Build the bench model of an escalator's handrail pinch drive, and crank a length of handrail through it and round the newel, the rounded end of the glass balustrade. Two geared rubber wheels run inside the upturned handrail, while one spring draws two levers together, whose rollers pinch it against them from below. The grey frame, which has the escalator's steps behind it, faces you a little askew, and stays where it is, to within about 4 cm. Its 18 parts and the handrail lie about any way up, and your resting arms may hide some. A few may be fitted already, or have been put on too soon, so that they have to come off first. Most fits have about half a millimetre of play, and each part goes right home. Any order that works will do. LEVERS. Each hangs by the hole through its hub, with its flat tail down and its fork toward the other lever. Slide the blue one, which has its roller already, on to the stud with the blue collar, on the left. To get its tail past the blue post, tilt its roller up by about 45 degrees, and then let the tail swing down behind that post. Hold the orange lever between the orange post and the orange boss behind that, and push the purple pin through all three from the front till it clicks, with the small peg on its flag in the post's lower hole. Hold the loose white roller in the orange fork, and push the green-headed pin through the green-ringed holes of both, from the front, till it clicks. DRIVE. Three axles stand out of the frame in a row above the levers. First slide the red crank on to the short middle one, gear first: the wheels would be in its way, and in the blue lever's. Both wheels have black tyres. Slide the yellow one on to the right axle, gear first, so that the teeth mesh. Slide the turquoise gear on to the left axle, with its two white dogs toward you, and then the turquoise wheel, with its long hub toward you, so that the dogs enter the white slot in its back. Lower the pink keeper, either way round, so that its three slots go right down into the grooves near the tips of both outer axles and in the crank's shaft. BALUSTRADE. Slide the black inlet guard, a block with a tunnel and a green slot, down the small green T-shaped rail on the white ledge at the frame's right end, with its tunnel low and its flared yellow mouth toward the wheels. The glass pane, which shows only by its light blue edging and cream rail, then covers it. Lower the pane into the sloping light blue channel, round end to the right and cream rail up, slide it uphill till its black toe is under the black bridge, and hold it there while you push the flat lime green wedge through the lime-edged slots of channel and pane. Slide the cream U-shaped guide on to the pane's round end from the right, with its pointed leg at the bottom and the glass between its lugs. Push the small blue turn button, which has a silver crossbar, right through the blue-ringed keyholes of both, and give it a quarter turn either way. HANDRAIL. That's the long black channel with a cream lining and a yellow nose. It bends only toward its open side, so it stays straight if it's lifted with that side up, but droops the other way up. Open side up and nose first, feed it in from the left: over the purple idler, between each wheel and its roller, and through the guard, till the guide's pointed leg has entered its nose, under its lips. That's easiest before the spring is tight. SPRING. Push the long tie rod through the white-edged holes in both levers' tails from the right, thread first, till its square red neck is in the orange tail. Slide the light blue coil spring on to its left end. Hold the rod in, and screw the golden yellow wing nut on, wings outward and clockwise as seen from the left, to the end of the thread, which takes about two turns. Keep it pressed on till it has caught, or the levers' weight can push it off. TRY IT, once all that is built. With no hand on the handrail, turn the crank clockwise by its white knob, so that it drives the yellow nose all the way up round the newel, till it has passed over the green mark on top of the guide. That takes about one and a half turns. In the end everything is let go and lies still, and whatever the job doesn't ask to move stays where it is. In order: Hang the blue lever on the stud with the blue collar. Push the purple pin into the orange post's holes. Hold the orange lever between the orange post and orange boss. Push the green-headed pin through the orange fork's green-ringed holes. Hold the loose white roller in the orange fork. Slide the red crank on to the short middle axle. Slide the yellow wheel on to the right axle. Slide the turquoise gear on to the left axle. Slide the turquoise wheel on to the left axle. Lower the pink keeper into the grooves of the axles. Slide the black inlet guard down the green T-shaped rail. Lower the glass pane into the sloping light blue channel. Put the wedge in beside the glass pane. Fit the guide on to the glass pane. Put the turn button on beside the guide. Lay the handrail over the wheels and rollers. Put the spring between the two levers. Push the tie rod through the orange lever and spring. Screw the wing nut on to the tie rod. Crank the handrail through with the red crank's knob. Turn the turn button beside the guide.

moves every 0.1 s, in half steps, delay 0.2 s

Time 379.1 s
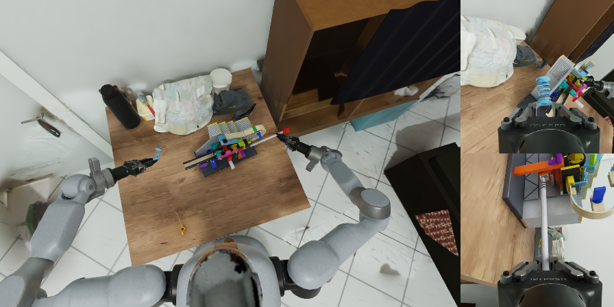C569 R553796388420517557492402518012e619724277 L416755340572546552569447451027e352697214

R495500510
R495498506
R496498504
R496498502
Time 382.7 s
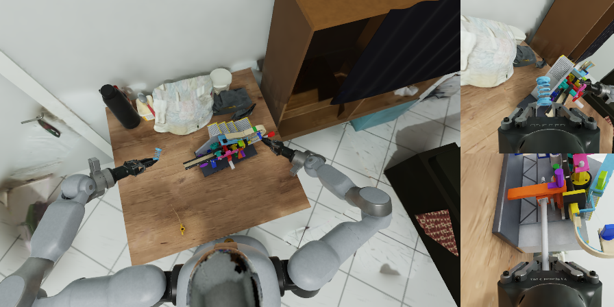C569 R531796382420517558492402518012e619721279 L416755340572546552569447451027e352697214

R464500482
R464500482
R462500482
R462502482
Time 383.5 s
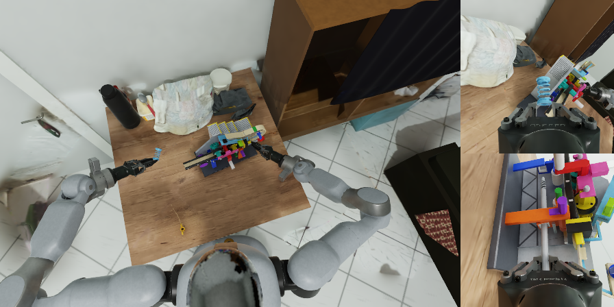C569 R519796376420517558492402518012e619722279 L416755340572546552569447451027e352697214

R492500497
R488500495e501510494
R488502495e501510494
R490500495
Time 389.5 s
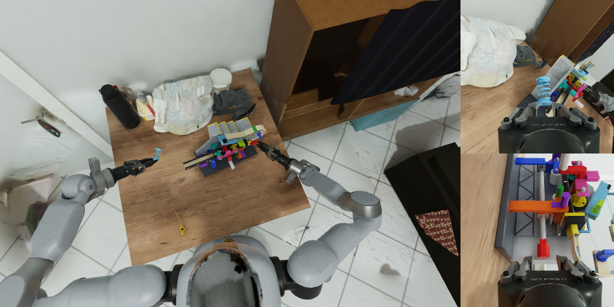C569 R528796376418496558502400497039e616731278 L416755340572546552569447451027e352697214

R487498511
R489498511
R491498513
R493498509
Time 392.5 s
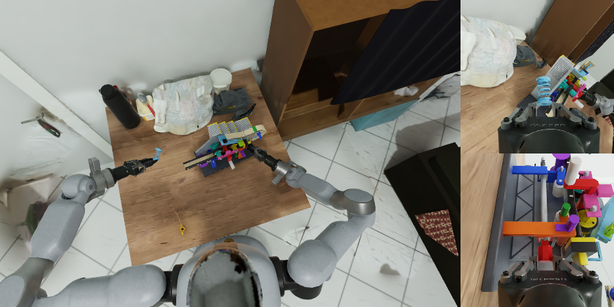C569 R512795374419497559501400497024e613733281 L416755340572546552569447451027e352697214

R488502495
R488502495
R488502495
R489502493
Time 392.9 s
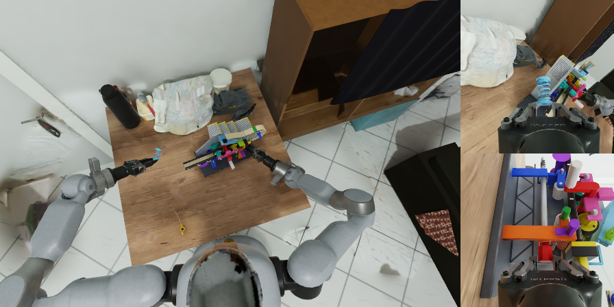C569 R511795374419497558501400497024e613734281 L416755340572546552569447451027e352697214

R489502493
R487502495
R490502495
R494500495
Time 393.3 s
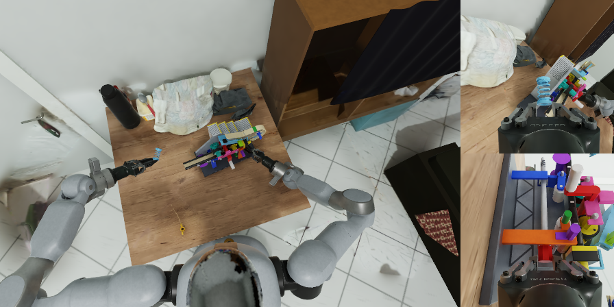C569 R509796373419497559501400496024e612734281 L416755340572546552569447451027e352697214

hold
hold
hold
R502500500
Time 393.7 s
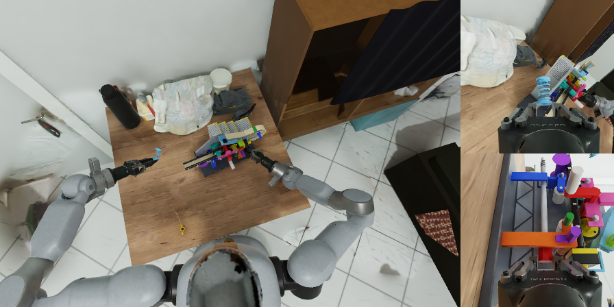C569 R508795373419497558501400497024e612734281 L416755340572546552569447451027e352697214

R506500503
R504500502
R504502502
R498500500
R494500497
R490500495
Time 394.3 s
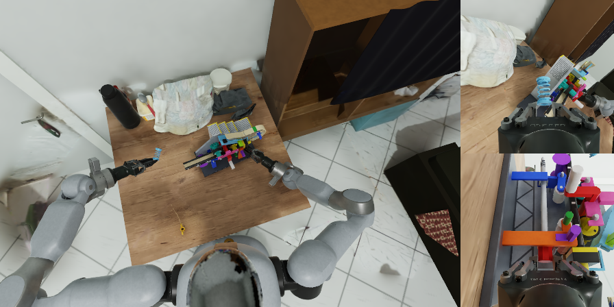C569 R509796373419497558501400497024e612734281 L416755340572546552569447451027e352697214

R490502495
R492502495
R494502497
R494500497
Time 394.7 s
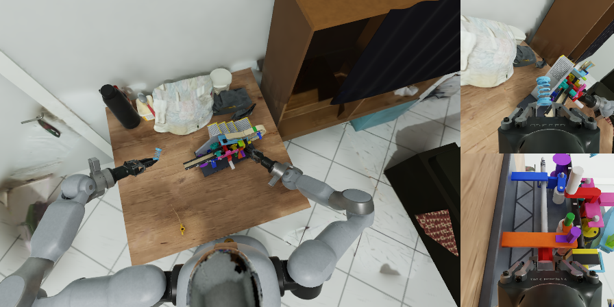C569 R508795373419497559501400496024e612734281 L416755340572546552569447451027e352697213

R494500497
R494502497
R494500497
R494500497
R496500498
R496500498
R496500498
R496500498
R496500498
R496500498
R496500498 L503514492506504515490
R496500498 L508526485513510530490
R496500498 L516526482514512534490
R496500498 L518524482514512534490
R496500498 L516526480516512534490
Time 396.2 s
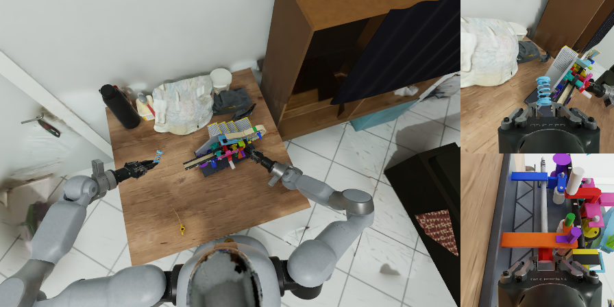C569 R508796373419497559501400497024e612734281 L416760338567553552574460446027e352696212

R496500498 L516528480516512534490
R496500498 L518530478515510532490
R496500498 L520530480517510532490
R496500498 L518534478517512532490
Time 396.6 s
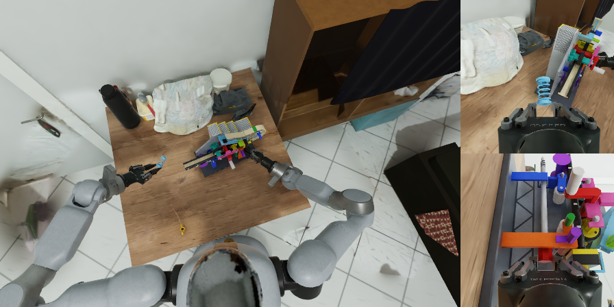C569 R508796373419497559501400497024e612734281 L417766335556563554577486437027e353695209

R496500498 L519536476515512532490e503482494
R496500498 L518536478517510532490e502480498
R496500498 L520532478518510534490
R496500498 L521534476517512532490
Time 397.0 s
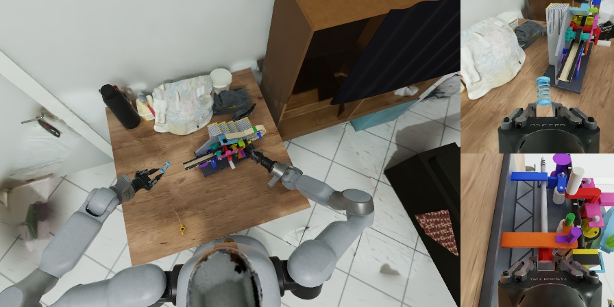C569 R508796373419497559501400497024e612734281 L419773332544568559572513432027e353693207

R496500498 L523538476517512530490
R496500498 L520540480519510530490
R496500498 L524540478519510530490
R496500498 L524540480519510528490
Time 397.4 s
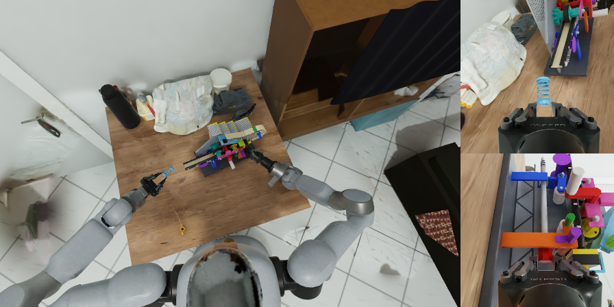C569 R508796373419497559501400497024e612734281 L421780329529567568559543432027e353691208

R496500498 L524542480519510528490
R496500498 L522542484519510528490
R496500498 L524542486521510526490
R496500498 L523542494523510527490
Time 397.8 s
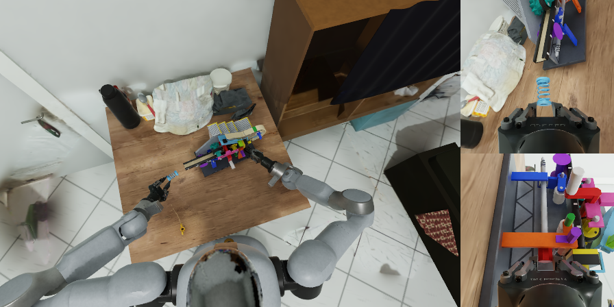C569 R508796373419497559501400497024e612734281 L424787327521562576545563436027e352694214

R496500498 L523544496523510527490
R496500498 L529540513524508525490
R496500498 L534540524524508525490
R496500498 L522526518515506514490
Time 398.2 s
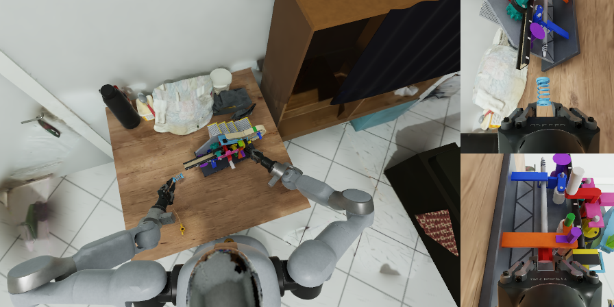C569 R508796373419497559501400497024e612734281 L429793327515550585527581448027e352702226

R496500498 L514516518504502504490e506532517
R496500498 L517502526
R496500498 L525494529
R496500498 L518498522
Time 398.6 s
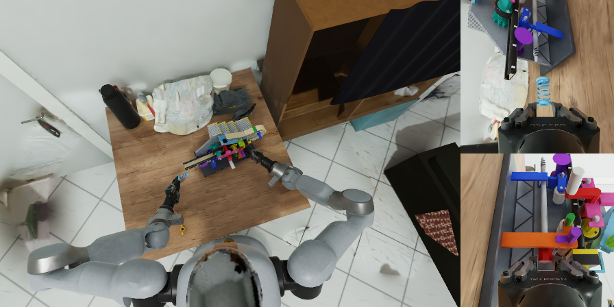C569 R508796373419497559501400497024e612734281 L434797331514544589518587454027e353713235

R496500498 L512498521
R496500498 L510498517
R496500498 L508498515
R496500498 L509500511
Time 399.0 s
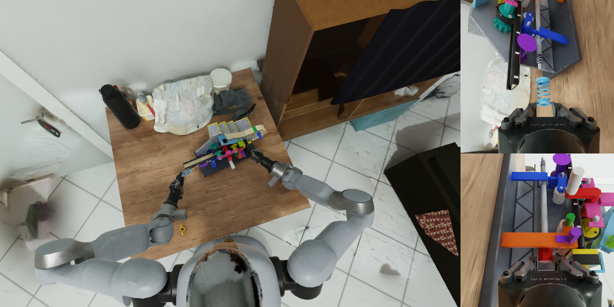C569 R508796373419497559501400497024e612734281 L437797336514544589519587454027e355716239

R496500498 L507502509502500502490
R496500498 L507502509e509482549
R496500498 L507502509e512474562
R496500498 L505498507
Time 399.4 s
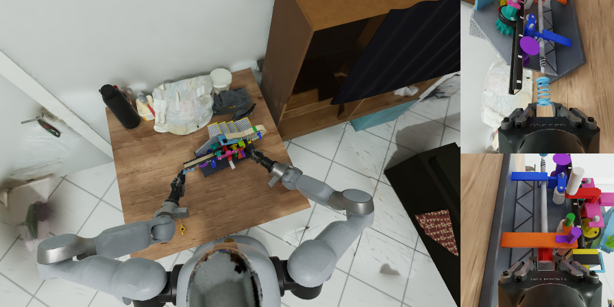C569 R508796373419497559501400497024e612734281 L439796338514543589519587455027e355716243

R496500498
R496500498 L498504500
R496500498
R496500498
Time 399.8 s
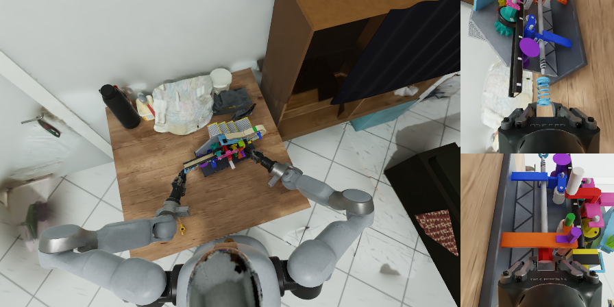C569 R508796373419497559501400497024e612734281 L440796339514543589518587455027e357713250

R496500498
R496500498
R496500498
R496500498
R496500498
R496500498
R496500498
R496500498
R496500498 L504500502496500498490
R496500498 L510502503494500495490
R496500498 L513496505
R496500498 L515496506
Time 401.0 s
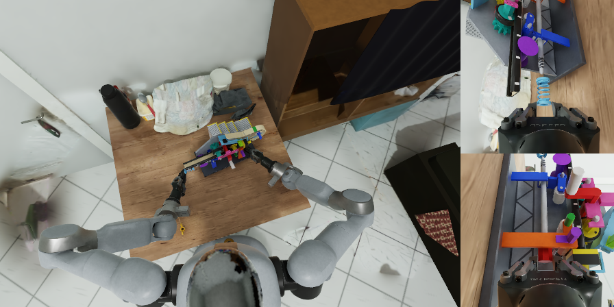C569 R508796373419497559501400497024e612734281 L440797339514545588519586453027e357713251

R496500498 L515496508e509494531
R496500498 L515498508e512488539
R496500498 L515500506
R496500498 L513500505
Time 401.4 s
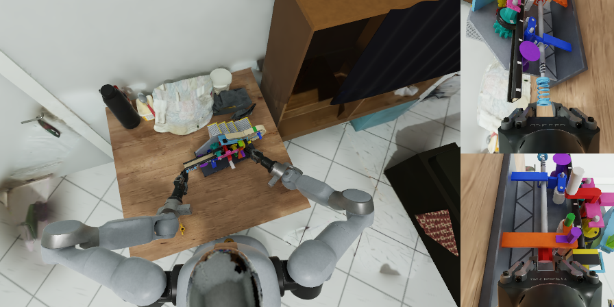C569 R508796373419497559501400497024e612734281 L442797340514545588520586453027e358713254

R496500498 L519500508
R496500498 L527498513
R496500498 L531498513e531484564
R496500498 L527498511
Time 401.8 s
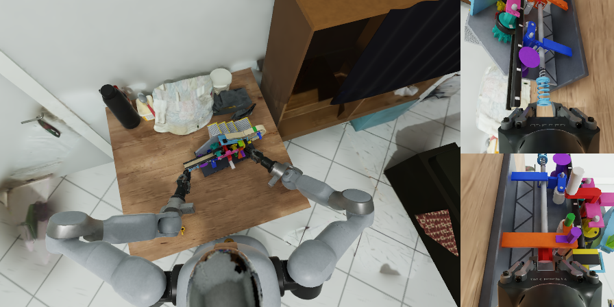C569 R508796373419497559501400497024e612734281 L446797342514545588520586453027e362711263

R496500498 L519498508
R496498498 L510498505
R496498498 L510498505e519484532
R496500498 L510500505e524480539
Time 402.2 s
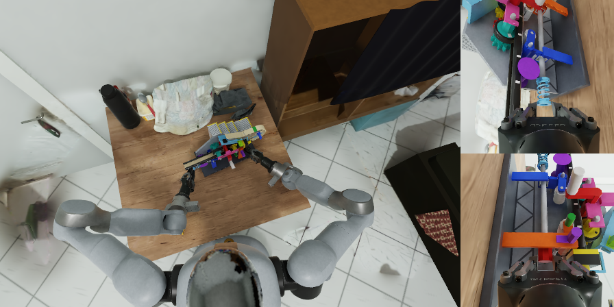C569 R508796373419497559501400497024e612734281 L450797343515545588520586453027e366710271

R496500498 L515498508
R496498498 L512500505
R496498498 L512498505
R496500498 L510498505e526478535
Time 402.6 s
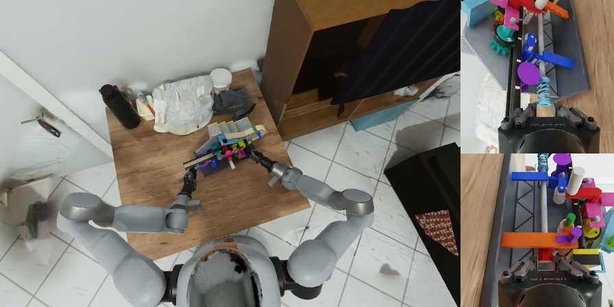C569 R508796373419497559501400497024e612734281 L452797344515545588520586453027e369707277

R496500498 L506498503e523476533
R496498498 L502498502
R496498498
R496498498
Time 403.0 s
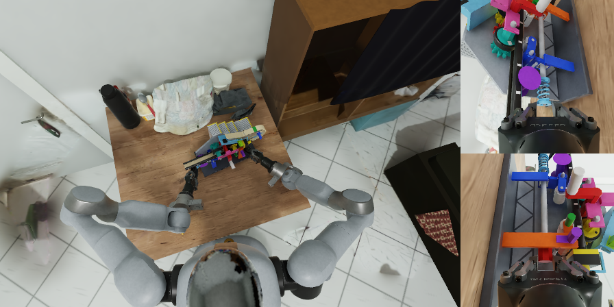C569 R508796373419497559501400497024e612734281 L454797345515545588520586453027e373705281

R496498498
R496500498
R496500498
R496498498
R496498498
R496498498
R496500498
R496500498
R496498498
R496498498 L502500500502498502490
R496498498 L504500500
R496498498 L510500501e527490531
R496500498 L508498503e532480538
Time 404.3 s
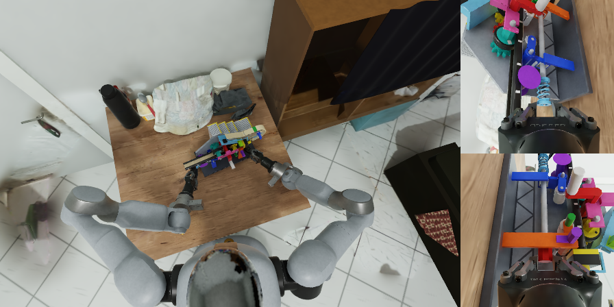C569 R508796373419497559501400497024e612734281 L454797345514545588519586453027e373705282

R496500498 L508498503
R496498498 L502502500
R496498498 L502502500e526486525
R496498498 L502502502e531480529
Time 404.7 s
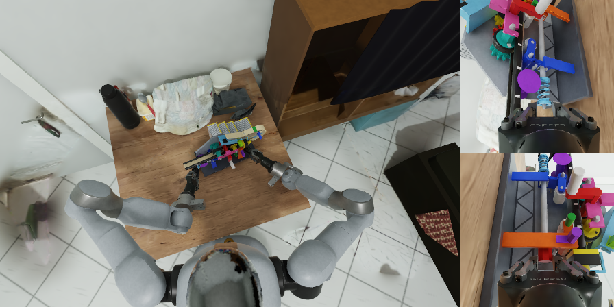C569 R508796373419497559501400497024e612734281 L455797346514545588519586453027e377703287

R496498498 L504498504
R496500498 L502500500
R496500498 L506500501e524492521
R496498498 L508500503e531488527
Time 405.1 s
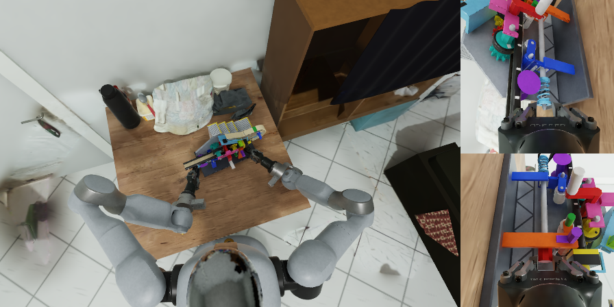C569 R508796373419497559501400497024e612734281 L456797346514545588519586453027e382700290

R496498498 L510498505
R496498498 L506500503
R496498498 L504500502
R496498498 Le515498512
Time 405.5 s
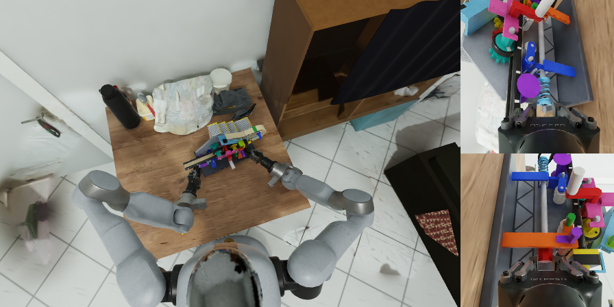C569 R508796373419497559501400497024e612734281 L457797346514545588519586453027e385698293

R496498498 Le513498511
R496498498
R496498498
R496498498
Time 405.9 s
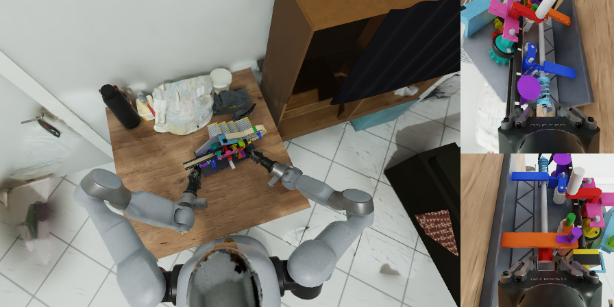C569 R508796373419497559501400497024e612734281 L457797347514545588519586453027e386697294

R496498498
R496498498
R496498498
R496498498
R496498498
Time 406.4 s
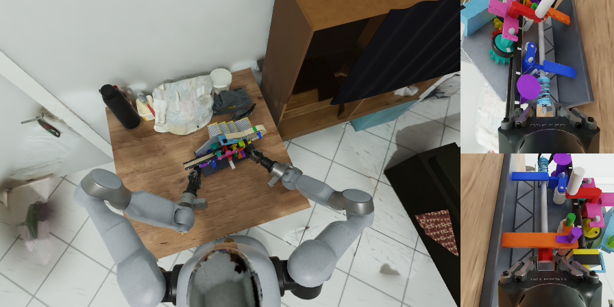C569 R508796373419497559501400497024e612734281 L457797347514545589519586454027e386698294

R496498498
R496498498
R496498498 L500500500502500500514
R496498498 L500500500502500500510
R496498498 L500500500500500500508
R496498498
R496498498
R496498498
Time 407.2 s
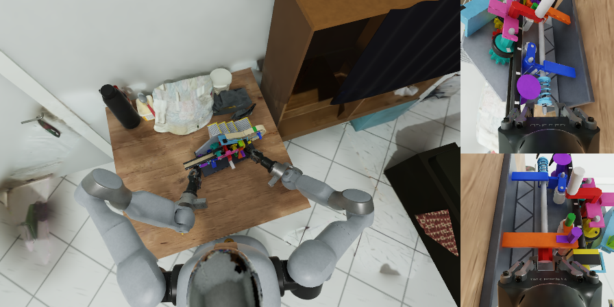C569 R508796373419497559501400497024e612734281 L457797347514544589519587454035e386698294

R496498498
R496498498 L499496488
R496498498 L496490477
R496498498 L493482455
R496498498 L490472441e489486491
R496498498 L496476447e494486495
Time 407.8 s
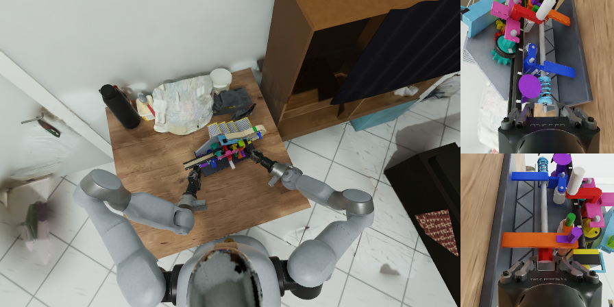C569 R508796373419497559501400497024e612734281 L457795344513544589519587454035e385698294

R496498498 L480510476490492497500
R496500498 L462538498484482496500
R496498498 L464534502483476494500
R496498498 L477524493479472494500
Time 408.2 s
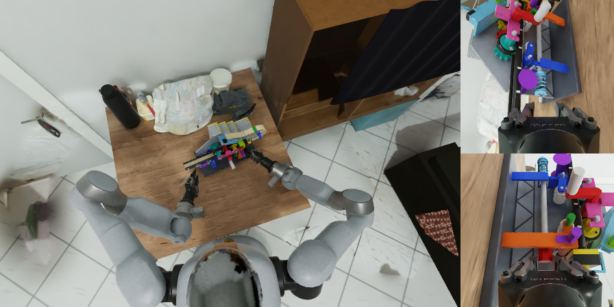C569 R508796373419497559501400497024e612734281 L453794336510548587522584451035e384696292

R496498498 L487516487479470492500e517492514
R496498498 L492512483479470492500e526484521
R496498498 L492510481479472492500
R496498498 L492508483479472490500
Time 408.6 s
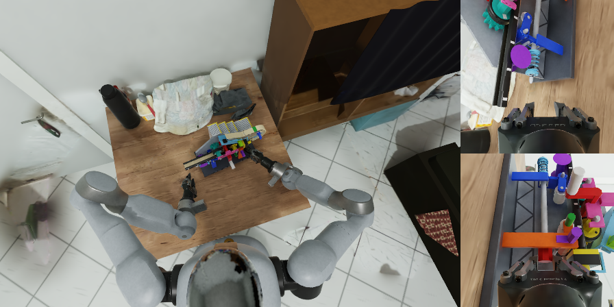C569 R508796373419497559501400497024e612734281 L447801333495561579537575445035e384697292

R496500498 L492508479479470490500e519474512
R496500498 L492506479481470490500e526464519
R496498498 L494504481481472492500
R496498498 L488508477481470492500
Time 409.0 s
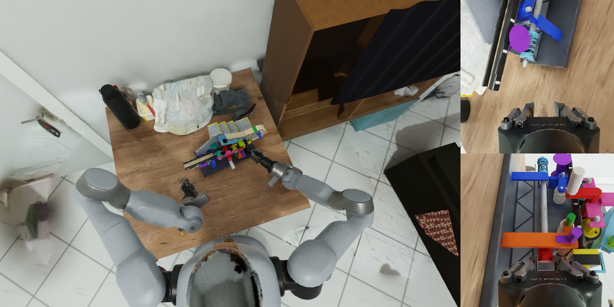C569 R508796373419497559501400497024e612734281 L444804327482575564556561443035e386693294

R496498498 L491506475481470490500e508470501
R496498498 L489508471481468488500e506464501
R496498498 L489504473483470490500
R496498498 L489506469481470490500
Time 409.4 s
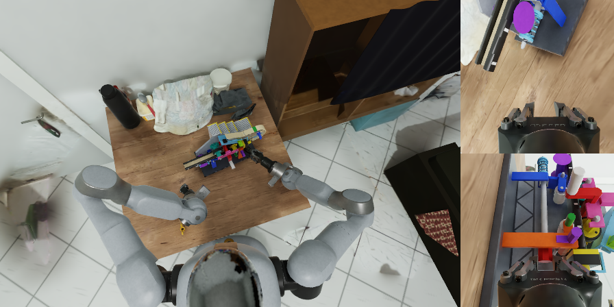C569 R508796373419497559501400497024e612734281 L442806321476584548570550448035e387689295

R496498498 L491504467481468488500
R496498498 L492504465483468486500e484480482
R496498498 L492504461483468486500e480480480
R496498498 L486504460483468488500
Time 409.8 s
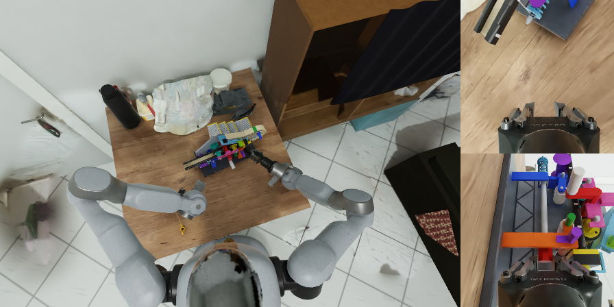C569 R508796373419497559501400497024e612734281 L440807313474592529584537459035e385686292

R496500498 L491504457483468486500
R496498498 L493500455483468486500
R496498498 L493498451486468484500
R496498498 L495498451486468484500
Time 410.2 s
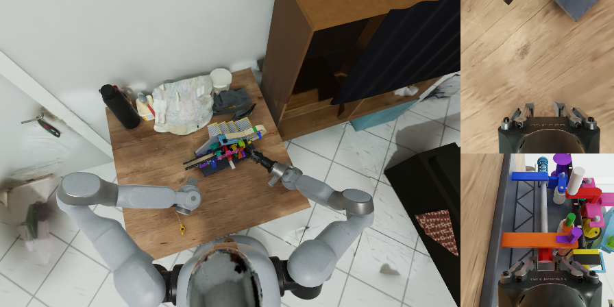C569 R508796373419497559501400497024e612734281 L437809301479597509595523478035e378685285

R496498498 L498498445486466484500
R496500498 L498496445488466485500
R496498498 L498492441488468485500e444530424
R496498498 L498492441490472485500e446534420
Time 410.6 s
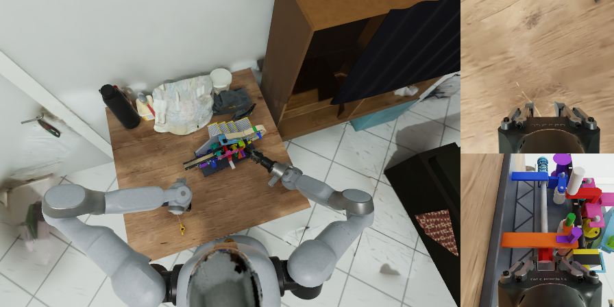C569 R508796373419497559501400497024e612734281 L436808292488599497599512497035e370686276

R496498498 L502494460493480489500
R496498498 L506496466495488493500
R496500498 L507496471496492496500
R496500498 L505496468498492496500
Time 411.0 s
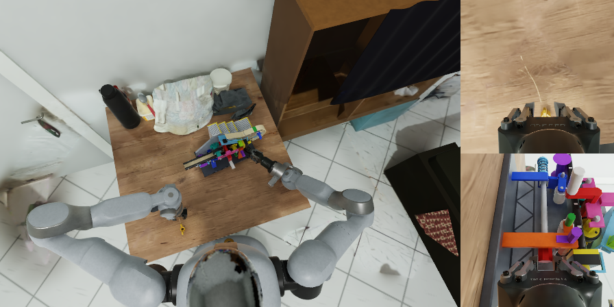C569 R508796373419497559501400497024e612734281 L436807282497599489599504514035e361691264

R496498498 L505498474498494496500e485518468
R496498498 L504498478498496496500e487518474
R496500498 L503498486
R496498498 L503498488498498498500
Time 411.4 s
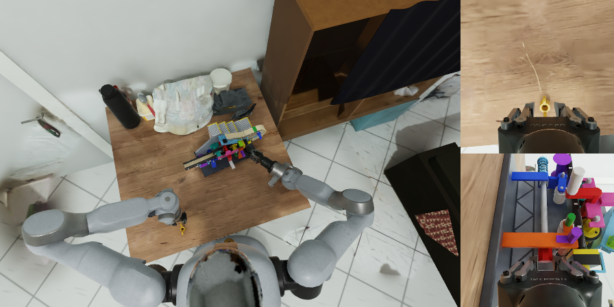C569 R508796373419497559501400497024e612734281 L436807277500599488598502519035e359693259

R496498498 L501498488498496498500
R496498498 L501498486
R496498498 L504500484498496498500
R496500498 L503500492
